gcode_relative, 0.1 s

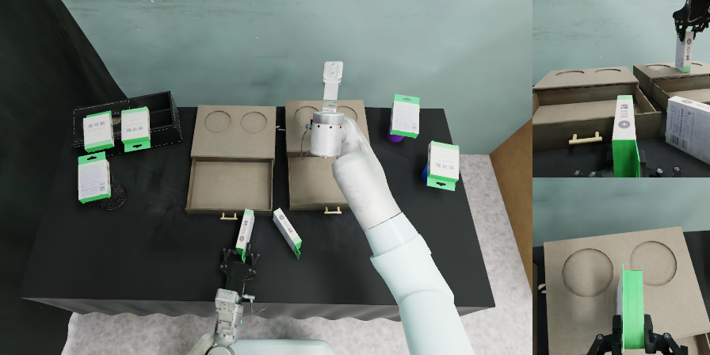R 688 -115 152, 63 -14 -76, -12 -99 8, 20. L 374 93 45, 99 -11 1, -11 -99 1, 20. Camera 150 4 916, 44 4 -90, 5 -100 -2

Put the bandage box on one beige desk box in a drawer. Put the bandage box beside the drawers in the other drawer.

T1 G91 G1 X-1.2 Y-1.6 Z12.4 A-0.1 B-0.3 C-0.1 S14.2
T2 G91 G1 X-2.2 Y-0.2 Z11.8 A0.1 B-0.2 C0.0 S14.4
